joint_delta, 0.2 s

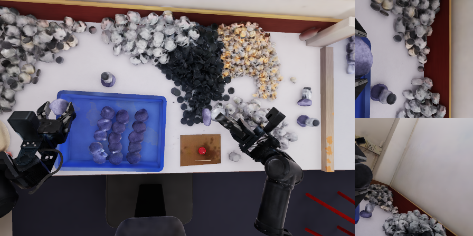R joints 24 -15 -23 -104 -58 57 59, 317 -216 212, 56 82 12, 38 -12 -92, 39. L joints -24 82 -81 -131 76 -10 49, 342 280 167, 75 -2 -66, -2 -100 2, 59. Camera 322 -5 854, -2 -12 -99, 0 -99 12

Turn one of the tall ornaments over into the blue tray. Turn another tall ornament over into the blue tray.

R476507528520498495507489 L508477495518465480512489
